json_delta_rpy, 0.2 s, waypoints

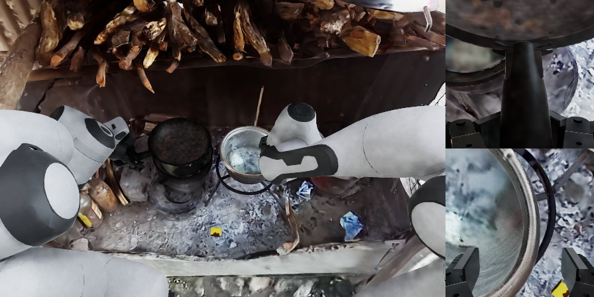R 464 -60 331, 22 12 -97, -84 -49 -26, 60. L 427 388 347, 28 -38 -88, -81 -58 0, 0. Camera -123 55 1099, 64 5 -76, 8 -100 0

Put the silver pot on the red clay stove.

{"right": {"position": {"x": 5.1, "y": 0.6, "z": -26.9}, "rotation": {"roll": 0.2, "pitch": 0.4, "yaw": -0.7}, "grip": 0.71}, "left": {"position": {"x": -0.1, "y": 0.1, "z": 0.3}, "rotation": {"roll": -0.1, "pitch": 0.3, "yaw": 0.2}}}
